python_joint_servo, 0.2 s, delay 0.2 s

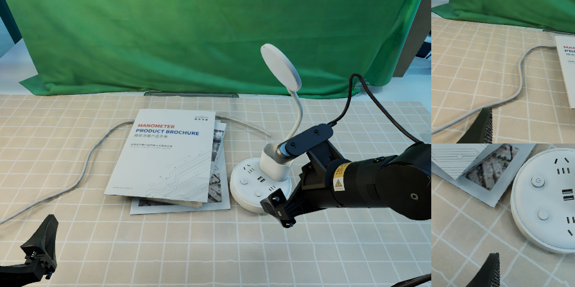R joints 35 78 -43 2 25 -3, 273 -103 121, 46 34 -82, 60 -80 0, 92. L joints 2 -2 2 -3 16 -3, 180 312 142, 97 8 -24, 11 -99 11, 100. Camera 7 32 514, 69 -2 -72, 1 -100 3
right.servo_j([0.618, 1.358, -0.755, 0.034, 0.438, -0.057])
right.gripper.move(0.092)
left.servo_j([0.029, -0.026, 0.036, -0.050, 0.280, -0.059])
left.gripper.move(0.100)

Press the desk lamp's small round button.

right.servo_j([0.613, 1.342, -0.736, 0.047, 0.422, -0.073])
right.gripper.move(0.100)
